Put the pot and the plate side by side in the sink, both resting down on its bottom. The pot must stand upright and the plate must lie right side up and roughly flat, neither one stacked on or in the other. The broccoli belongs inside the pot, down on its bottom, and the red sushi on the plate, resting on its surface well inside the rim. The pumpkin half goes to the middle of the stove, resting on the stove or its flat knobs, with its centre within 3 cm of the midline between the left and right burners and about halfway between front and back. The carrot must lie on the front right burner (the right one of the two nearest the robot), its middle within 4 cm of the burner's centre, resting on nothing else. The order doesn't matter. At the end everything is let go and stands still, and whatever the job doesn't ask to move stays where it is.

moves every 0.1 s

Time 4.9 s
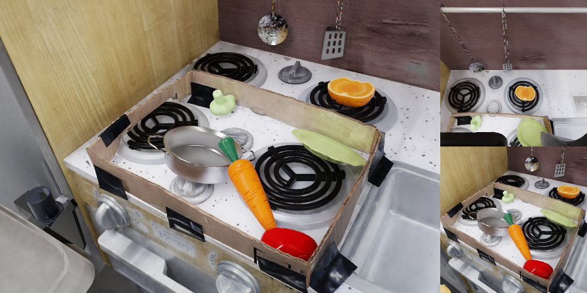C541 R517528345540570559583500444074

R501501502498499499460
R502503504496499497460
R502509505492498496464
R502517505487498495486
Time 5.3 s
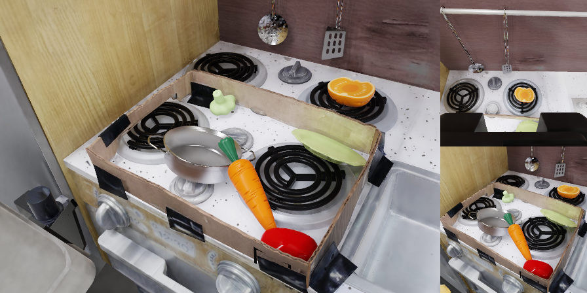C541 R517528346541570558583497445021

R502525504482498494506
R503529502479498494500
R504531500477498493500
R505531500476498492500
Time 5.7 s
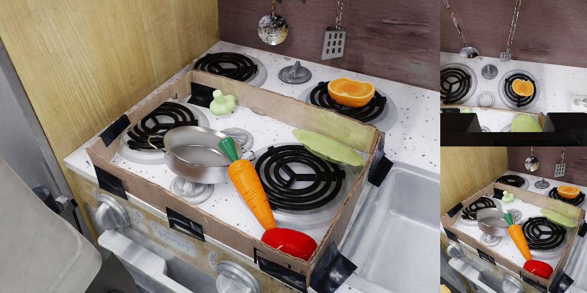C541 R517537349542578545585483450024

R504531499476498492500
R505530499475498491500
R505530498475498491500
R504530498475497491500
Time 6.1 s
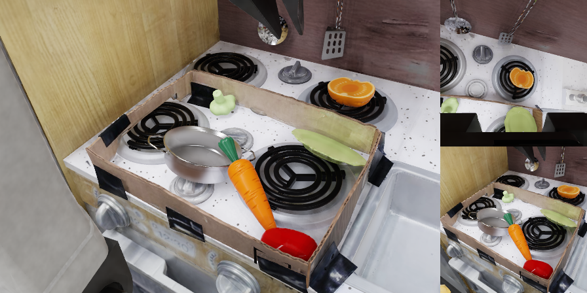C541 R517545350546584529585468457024

R504530498475497492500
R504529498476497492500
R504527499477497492500
R503523498479497492500
